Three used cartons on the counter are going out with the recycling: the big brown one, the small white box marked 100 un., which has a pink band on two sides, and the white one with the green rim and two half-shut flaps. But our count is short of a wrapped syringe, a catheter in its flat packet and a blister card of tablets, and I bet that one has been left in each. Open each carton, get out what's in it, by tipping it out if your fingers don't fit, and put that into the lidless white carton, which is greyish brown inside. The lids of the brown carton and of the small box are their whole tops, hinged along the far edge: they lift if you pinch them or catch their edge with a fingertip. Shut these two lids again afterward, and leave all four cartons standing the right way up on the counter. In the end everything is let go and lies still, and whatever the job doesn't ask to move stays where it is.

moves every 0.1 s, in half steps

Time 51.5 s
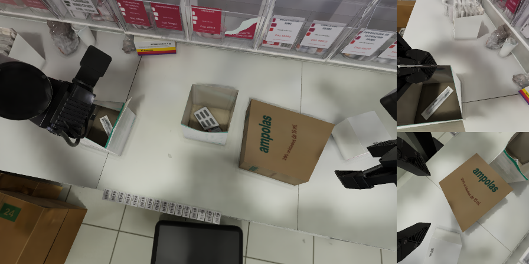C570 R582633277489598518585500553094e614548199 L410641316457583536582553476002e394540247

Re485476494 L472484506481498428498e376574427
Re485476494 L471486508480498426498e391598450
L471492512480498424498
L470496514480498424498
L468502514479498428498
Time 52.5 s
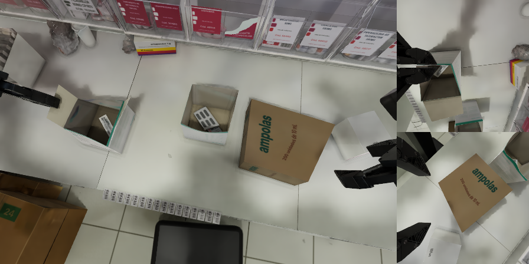C570 R582633277489598518585500553094e612544198 L399640319550586508584453473011e375563243

L484476502500500500516
L472446506500500500505
L479456511
L493484507
hold
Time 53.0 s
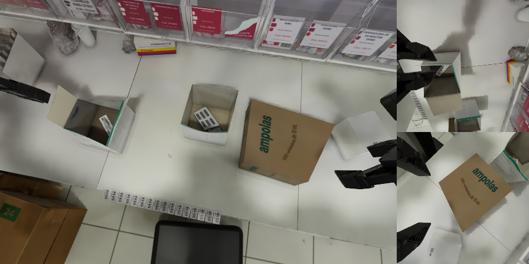C570 R582633277489598518585500553094e612544198 L396634319551586508584453473021e376561243

hold
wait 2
L508484499502496502500
L514472498506490503500
L536468497513476506507
L550472494517464510507
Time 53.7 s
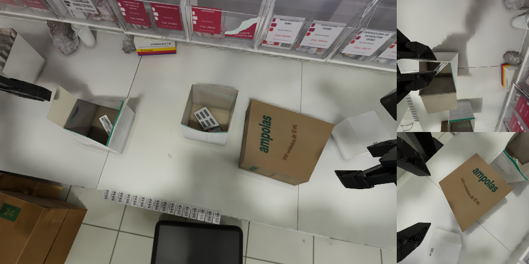C570 R582633277489598518585500553094e612543198 L398631319546587514588457479023e374561240

L559482488518454516513e448540406
L568490483519442522510e438582393
L572504479512432527510e442622407
L581516467504422530506e453632429
L581540453488414532500e471586459
